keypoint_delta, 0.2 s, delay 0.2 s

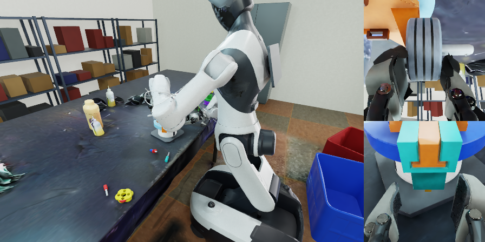R 8 616 1139, -91 13 -40, -40 0 92, 56. L -170 503 1061, -20 87 45, -91 0 -41, 33. Camera 684, 0 47 88, 100 0 0

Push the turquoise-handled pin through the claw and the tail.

R490501497501501496498500505 L500500500530500513470500487
